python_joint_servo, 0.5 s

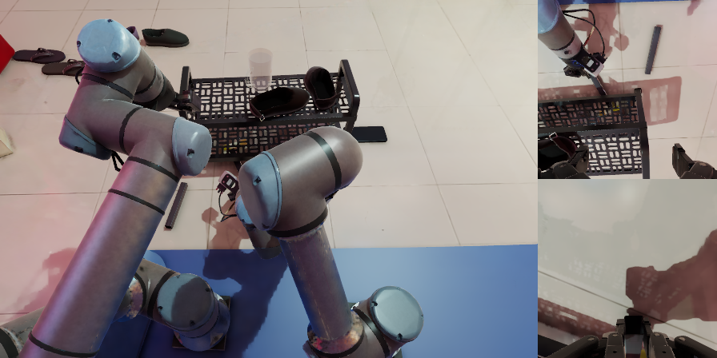R joints 125 -53 131 -211 -107 -1, 450 149 23, 71 13 -69, -39 89 -23, 22. L joints 72 -126 112 -103 -81 -16, 376 291 435, 48 0 -88, -2 100 -1, 88. Camera -177 37 985, 56 3 -83, 5 -100 0
right.servo_j([2.177, -0.921, 2.283, -3.688, -1.865, -0.012])
right.gripper.move(0.022)
left.servo_j([1.258, -2.200, 1.957, -1.797, -1.422, -0.281])
left.gripper.move(0.088)

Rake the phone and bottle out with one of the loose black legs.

right.servo_j([2.182, -0.915, 2.276, -3.699, -1.851, -0.026])
right.gripper.move(0.000)
